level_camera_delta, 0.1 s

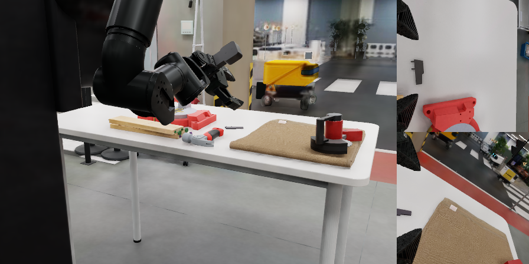R 135 206 1180, 64 41 65, 24 69 -68, 88. L -343 225 1383, 28 81 52, 88 -1 -47, 83. Camera 349, 0 27 96, 100 0 0

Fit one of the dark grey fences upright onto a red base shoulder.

R498506511504510515499 L492504504498499503499
